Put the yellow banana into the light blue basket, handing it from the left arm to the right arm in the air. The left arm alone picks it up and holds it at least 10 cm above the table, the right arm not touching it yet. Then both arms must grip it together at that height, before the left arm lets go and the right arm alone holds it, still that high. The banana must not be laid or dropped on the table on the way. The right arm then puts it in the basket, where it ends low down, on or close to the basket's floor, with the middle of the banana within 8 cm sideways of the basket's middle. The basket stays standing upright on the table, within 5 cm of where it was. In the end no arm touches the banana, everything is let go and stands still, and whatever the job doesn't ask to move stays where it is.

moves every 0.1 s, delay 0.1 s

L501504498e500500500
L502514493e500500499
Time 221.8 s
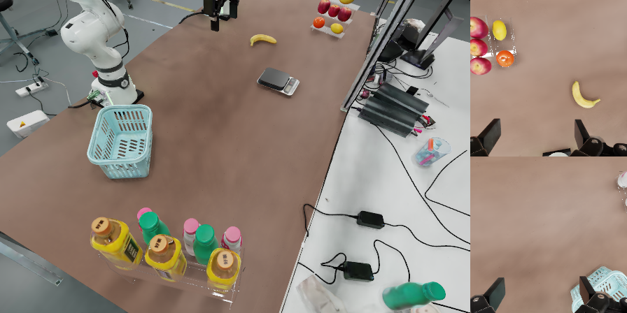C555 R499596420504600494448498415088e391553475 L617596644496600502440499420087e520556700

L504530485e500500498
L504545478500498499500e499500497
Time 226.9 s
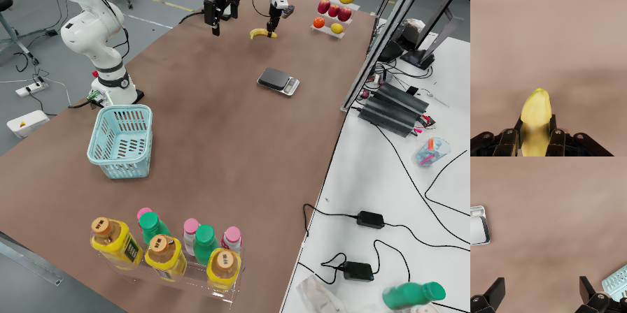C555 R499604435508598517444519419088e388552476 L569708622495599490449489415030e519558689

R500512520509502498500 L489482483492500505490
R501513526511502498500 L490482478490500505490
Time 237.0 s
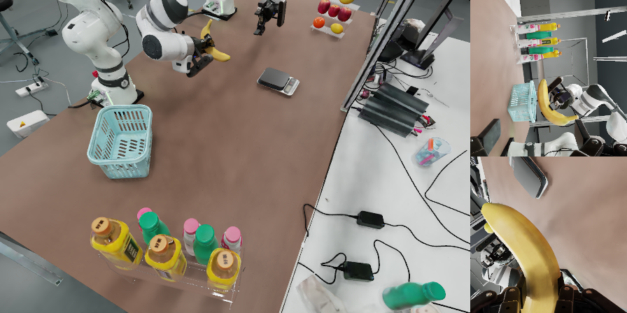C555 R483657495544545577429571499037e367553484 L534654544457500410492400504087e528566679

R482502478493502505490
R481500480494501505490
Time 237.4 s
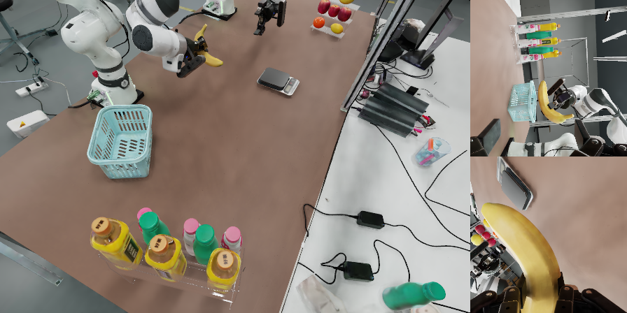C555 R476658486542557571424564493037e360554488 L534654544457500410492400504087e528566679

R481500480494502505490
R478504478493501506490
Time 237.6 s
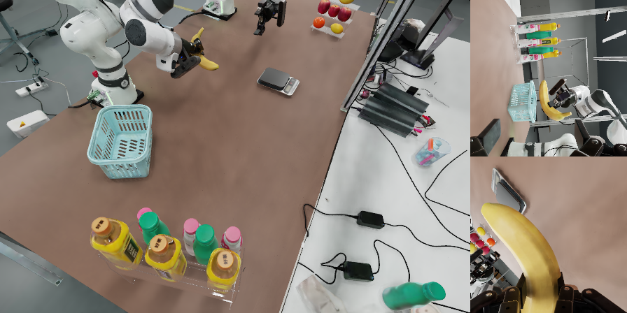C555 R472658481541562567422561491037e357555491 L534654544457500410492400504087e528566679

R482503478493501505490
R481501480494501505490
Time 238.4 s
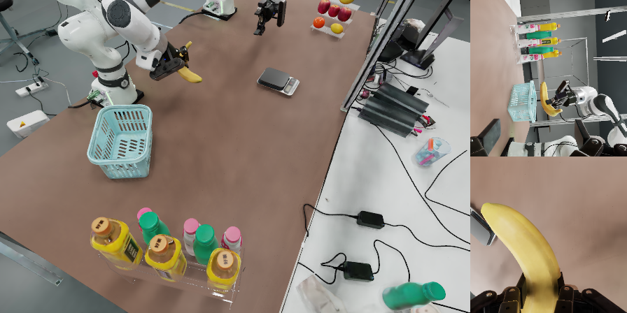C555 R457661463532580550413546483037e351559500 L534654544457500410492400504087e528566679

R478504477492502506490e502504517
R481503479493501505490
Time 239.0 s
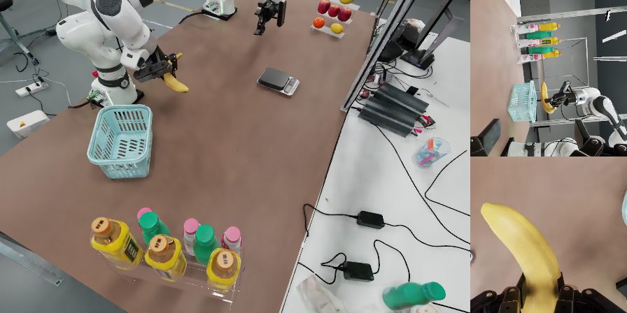C555 R446663449524590536408533480037e352561507 L534654544457500410492400504087e528566679

R479505477492501506490
R481504479493502505490
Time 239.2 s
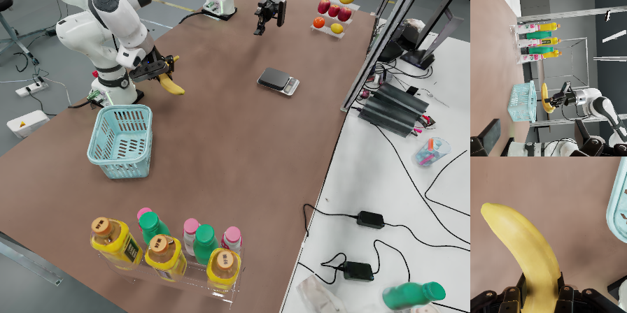C555 R443663445521593531406528479036e353561509 L534654544457500410492400504087e528566679

R481503480494502505490
R479505477492502506490
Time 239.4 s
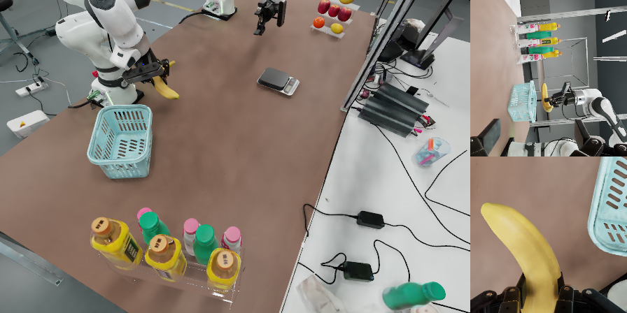C555 R439664440518595526405524479036e354562510 L534654544457500410492400504087e528566679

R481504479493502505490
R481504481493501505490
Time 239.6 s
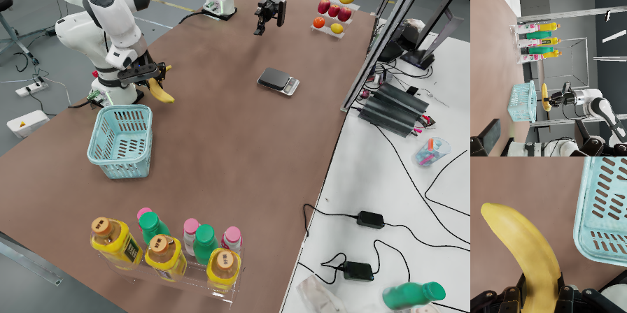C555 R435665435515597521404519479036e355562511 L534654544457500410492400504087e528566679

R479505477491501506490
R481505480493502505490
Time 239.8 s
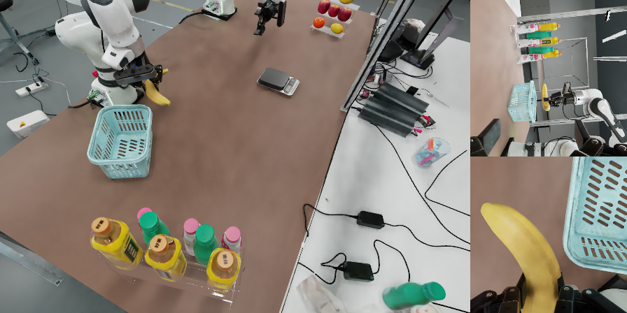C555 R432665431511598515403514479036e356562513 L534654544457500410492400504087e528566679

R481505481494502505490
R479505476492502506490
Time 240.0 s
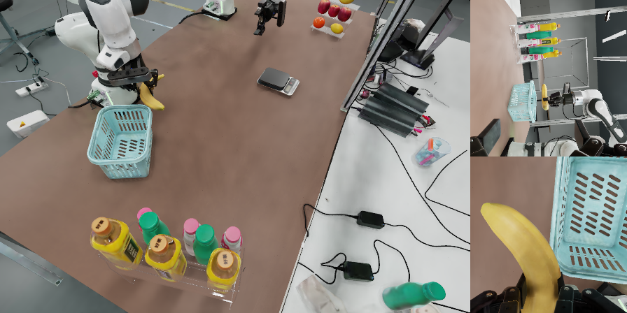C555 R428666427508599511403510479036e358562514 L534654544457500410492400504087e528566679

R481505479493502505490
R482507481496501503490
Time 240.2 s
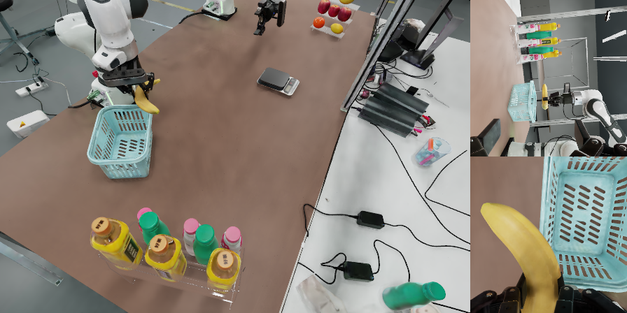C555 R424667422504600505402505480036e359562515 L534654544457500410492400504087e528566679

R480507477496501503490
R480506478497501503490
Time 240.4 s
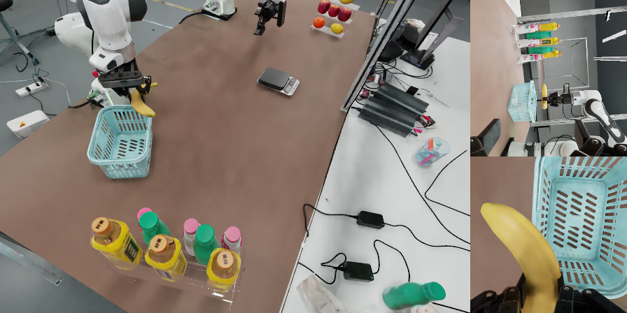C555 R421668418502600502402502481036e361561514 L534654544457500410492400504087e528566679

R482507481
R485506482
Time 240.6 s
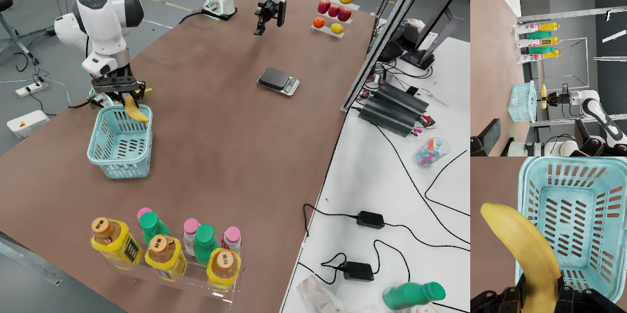C555 R417669414500600500402500481036e363560513 L534654544457500410492400504087e528566679

R482507480
R489505488499500500490
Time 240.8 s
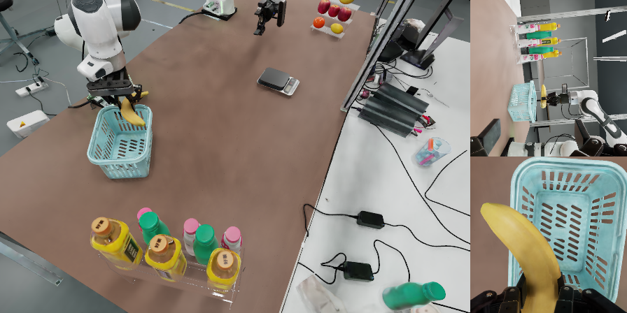C555 R414671410500600500402500481036e365559511 L534654544457500410492400504087e528566679

R492504493
R492506494
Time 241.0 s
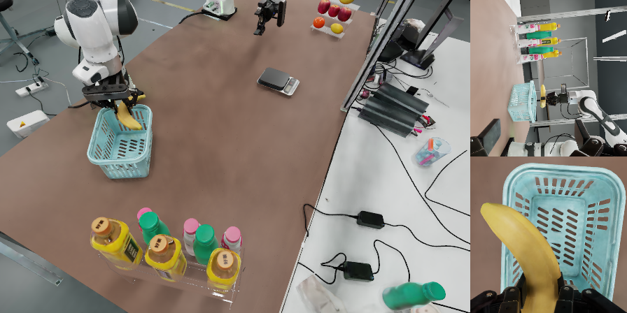C555 R412671407500600499402500481036e366558509 L534654544457500410492400504087e528566679

R490507492
R492507493
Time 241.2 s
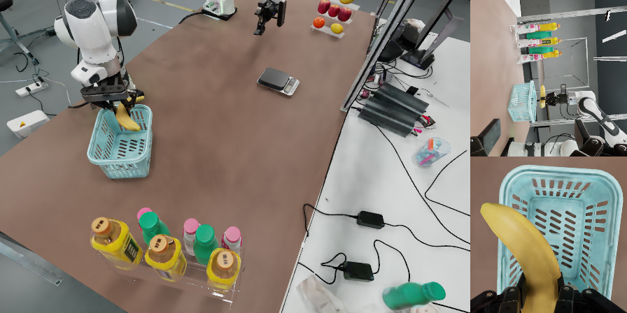C555 R410672406500600499402500481036e366558508 L534654544457500410492400504087e528566679

R494505495
R494504496
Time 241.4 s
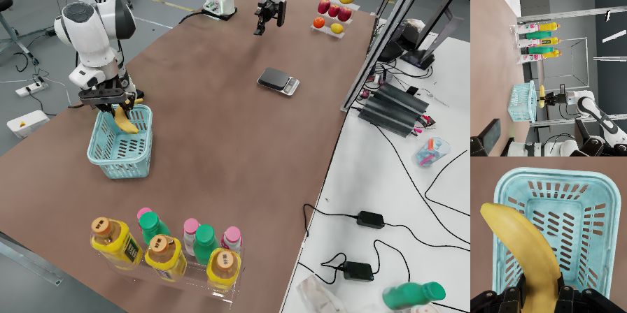C555 R409674405500600499402500481036e367557506 L534654544457500410492400504087e528566679

R494504495
R493504495
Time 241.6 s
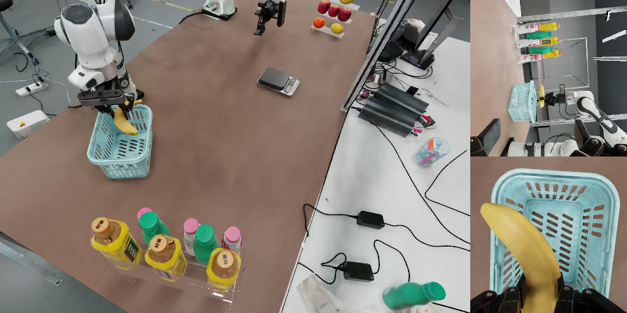C555 R409674404500600499402500481036e368556505 L534654544457500410492400504087e528566679

R495504496
R496502498
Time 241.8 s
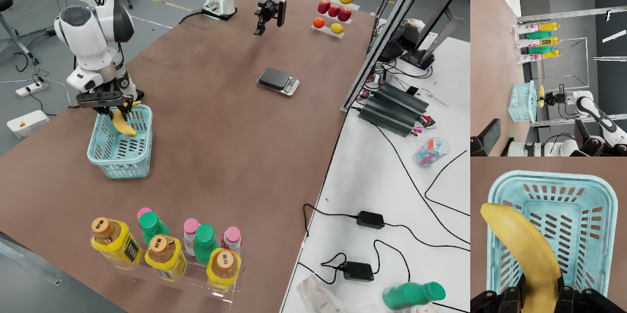C555 R408675403500600499402500481036e368556504 L534654544457500410492400504087e528566679

R498501500
R498500500
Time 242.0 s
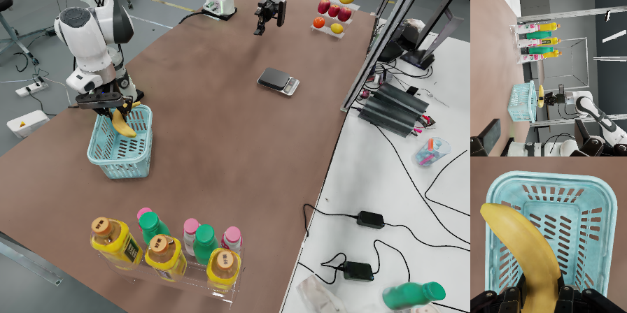C555 R408675402500600499402500481036e368556504 L534654544457500410492400504087e528566679

R497501501
R497501501
R498501501
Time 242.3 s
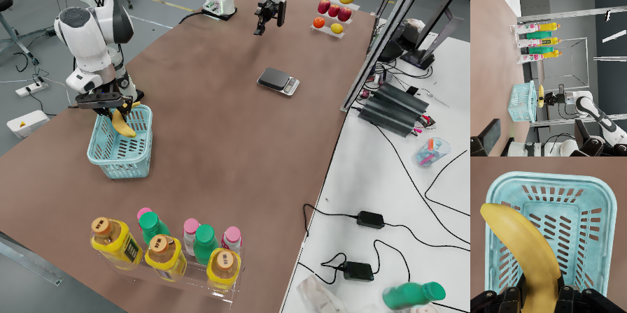C555 R407675402500600499402500481036e368556504 L534654544457500410492400504087e528566679

hold
hold
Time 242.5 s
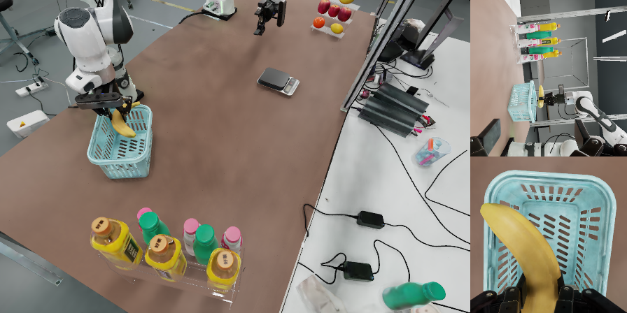C555 R407676402500600499402500481036e368556504 L534654544457500410492400504087e528566679

hold
R497509499501503500490
R494519497501505500490
R495527496501504500490
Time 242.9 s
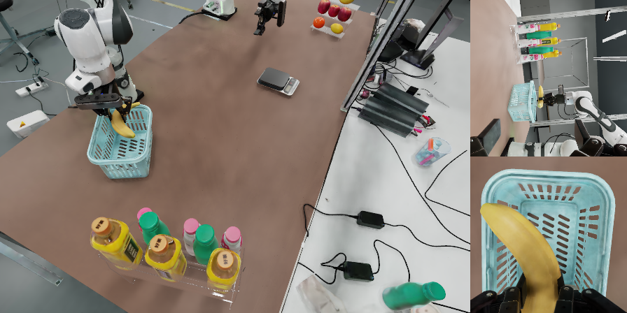C555 R406677403500600500401500484036e369555502 L534654544457500410492400504087e528566679

R499527497
R501529499
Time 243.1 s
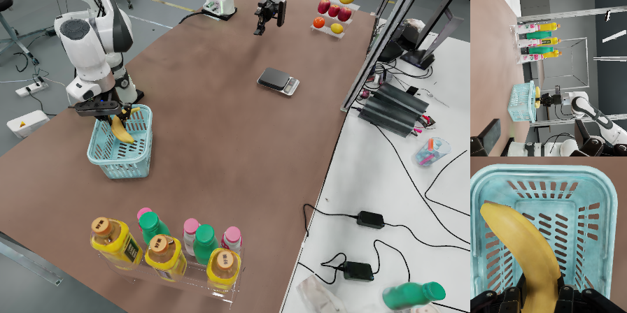C555 R405683402500600500401500486036e371554497 L534654544457500410492400504087e528566679

R501534499
R500529499
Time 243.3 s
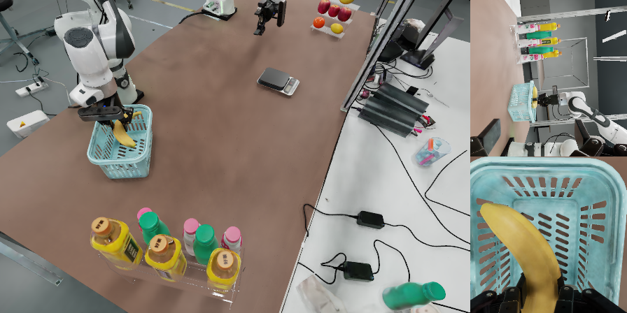C555 R405689402500600500401500486036e373553492 L534654544457500410492400504087e528566679

R501528498
R500530498
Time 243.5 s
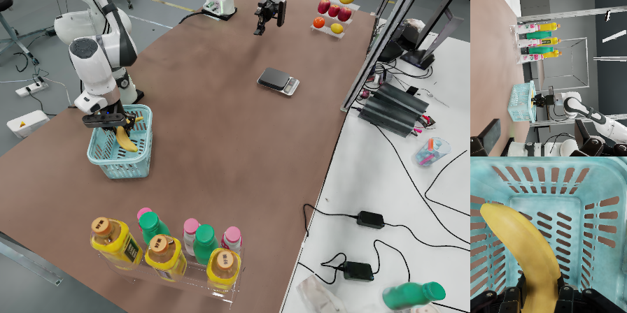C555 R405695402500600500401500486036e375552485 L534654544457500410492400504087e528566679

R500529500
R500530499
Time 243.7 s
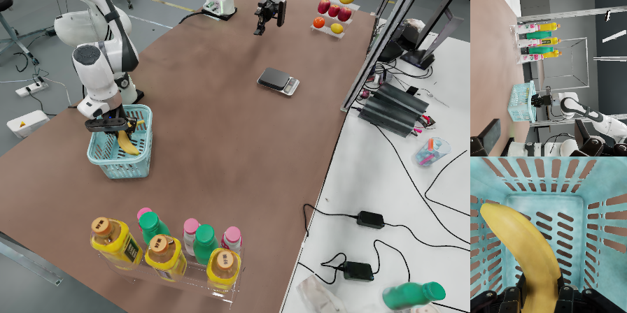C555 R405702402500600500401500486036e378552480 L534654544457500410492400504087e528566679

R501525498
R500528499
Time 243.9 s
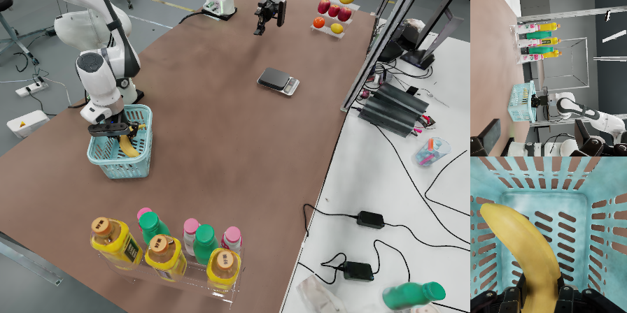C555 R405707402500600500401500486036e380552472 L534654544457500410492400504087e528566679

R501517498
R501511498
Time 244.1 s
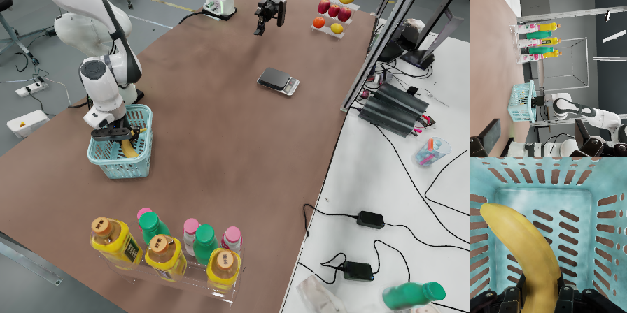C555 R405712402500600500401500486036e383553466 L534654544457500410492400504087e528566679

R501510499
R500515501
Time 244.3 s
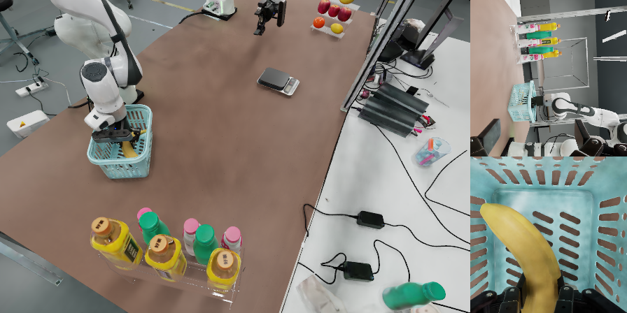C555 R405714402500600500401500486036e384554463 L534654544457500410492400504087e528566679

R500514499
R501509498
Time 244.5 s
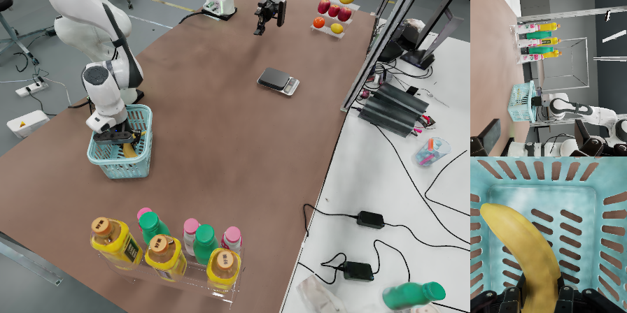C555 R405717402500600500401500486036e385555460 L534654544457500410492400504087e528566679

R501508499
R501508500
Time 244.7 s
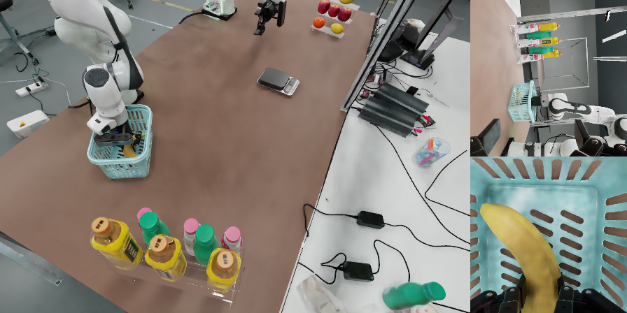C555 R405718402500600500401500486036e386555457 L534654544457500410492400504087e528566679

R501509500
R501508499
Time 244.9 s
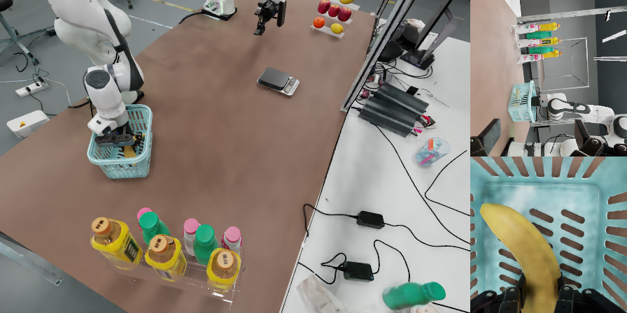C555 R405720402500600500401500486036e387556456 L534654544457500410492400504087e528566679

R501505499
R501502499
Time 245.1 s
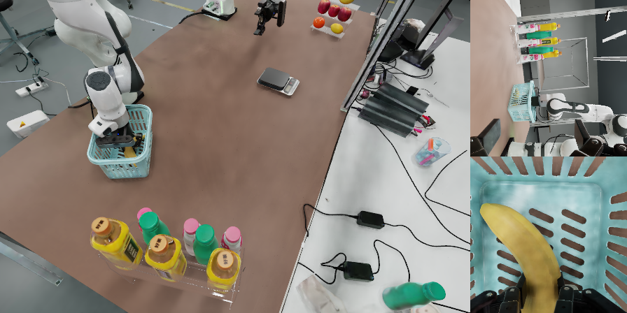C555 R405721402500600500401500486036e387557454 L534654544457500410492400504087e528566679

hold
hold
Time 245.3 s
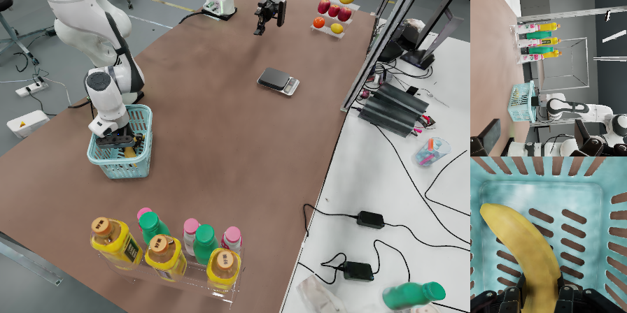C555 R405721402500600500401500486036e388557454 L534654544457500410492400504087e528566679

R501500500500501500517
R500500500500501500517
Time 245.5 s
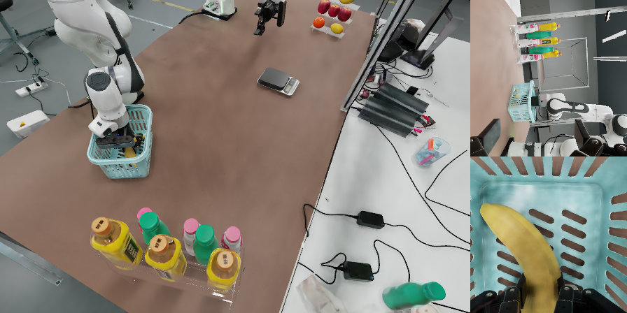C555 R405721402500600500401500486036e388557454 L534654544457500410492400504087e528566679

R500496500500500500517
R500493500500500500511
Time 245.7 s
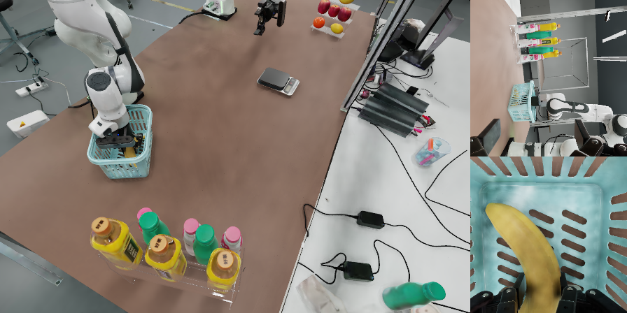C555 R405721402500600500401500487047e388557454 L534654544457500410492400504087e528566679

R499477501
R499464502
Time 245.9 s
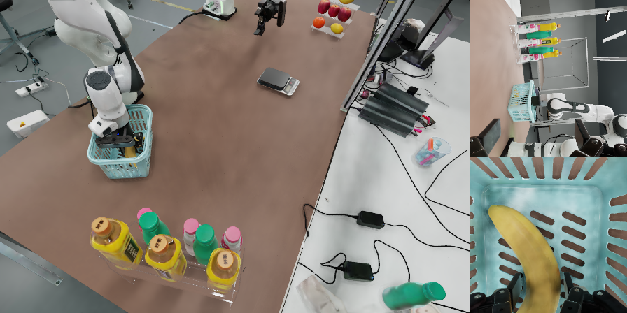C555 R406719401500600500401500487053e386556457 L534654544457500410492400504087e528566679

R499448503
R498443503
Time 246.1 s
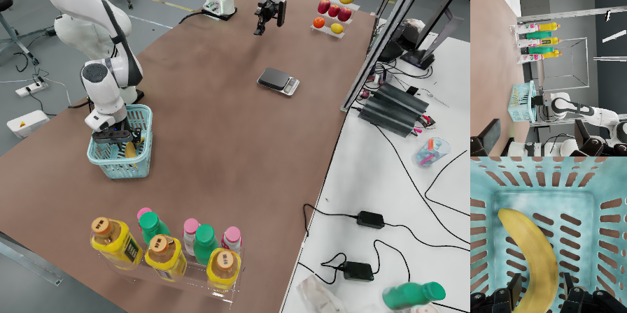C555 R406711401500600500401500487053e382553467 L534654544457500410492400504087e528566679

R498442502
R498442502
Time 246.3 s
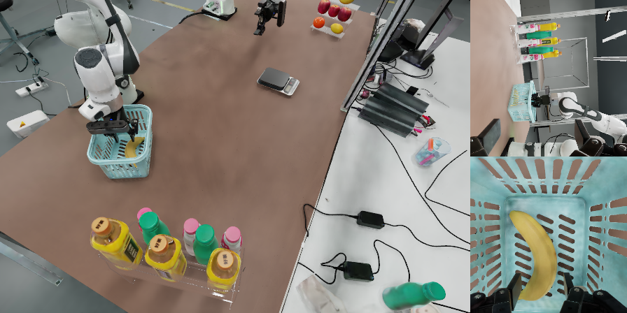C555 R406699401500600499401500487053e377552481 L534654544457500410492400504087e528566679

R498447502501500501535
R498450503501500501535
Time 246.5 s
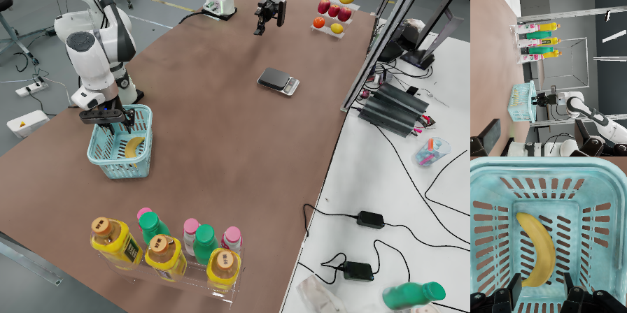C555 R406687401500600500401500487054e372553493 L534654544457500410492400504087e528566679

R498473503501500501532
R499493502500500500523
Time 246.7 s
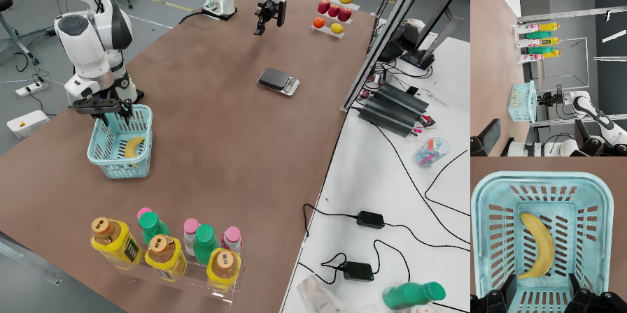C555 R406677401500600500401500487069e369555500 L534654544457500410492400504087e528566679

R499505501500500500514
R499502501500500500506
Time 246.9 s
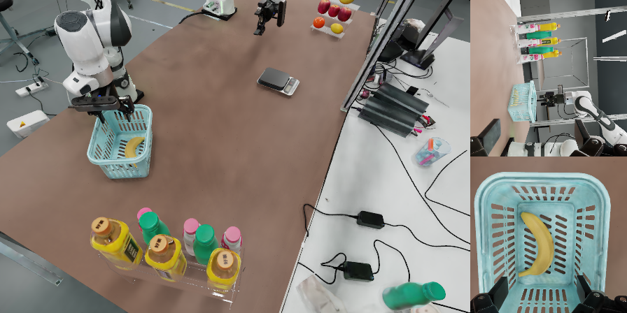C555 R406677401500600500401500486085e369555501 L534654544457500410492400504087e528566679

R499499501
R499499501
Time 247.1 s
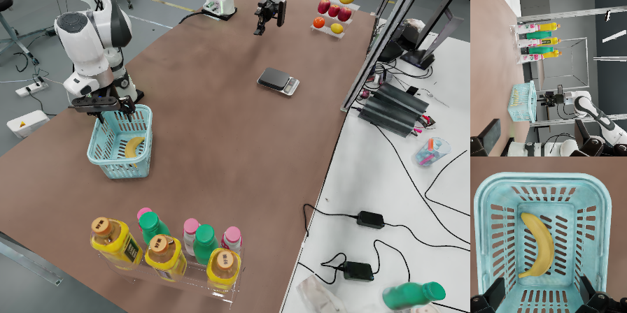C555 R406677401500600500401500486088e369555501 L534654544457500410492400504087e528566679

hold
hold
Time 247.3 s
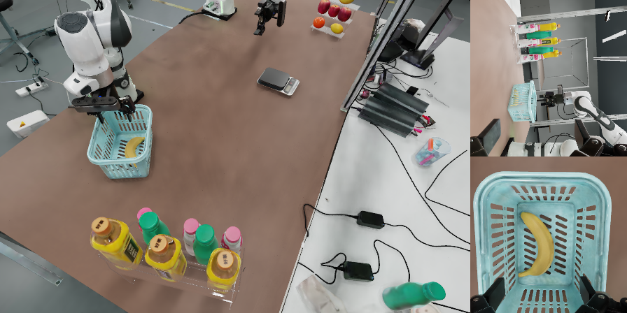C555 R406677401500600500401500486088e369555501 L534654544457500410492400504087e528566679

hold
hold
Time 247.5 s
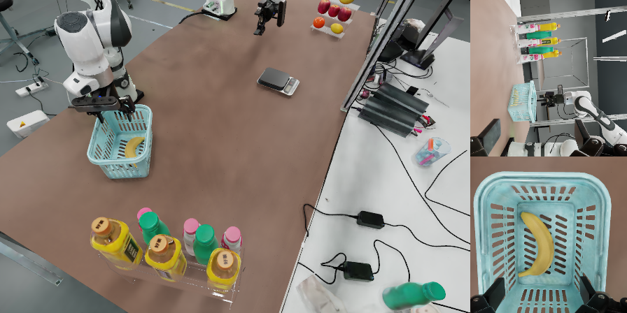C555 R406677402500600500401500486088e369555501 L534654544457500410492400504087e528566679

hold
hold
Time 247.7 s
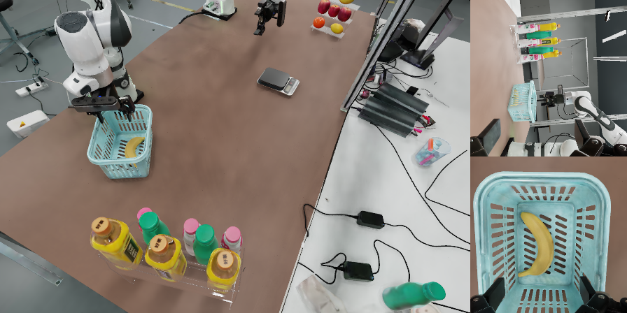C555 R405677402500600500401500486088e369555501 L534654544457500410492400504087e528566679

hold
hold
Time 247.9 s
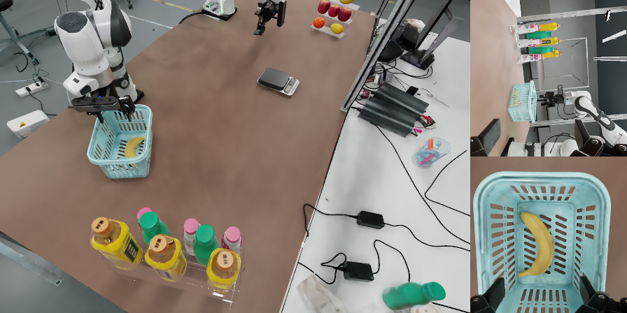C555 R405677402500600500401500486088e369555501 L534654544457500410492400504087e528566679

hold
hold
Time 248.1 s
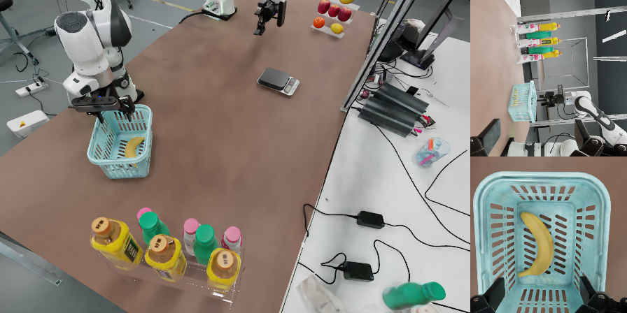C555 R405677402500600500401500486088e369555501 L534654544457500410492400504087e528566679

hold
hold
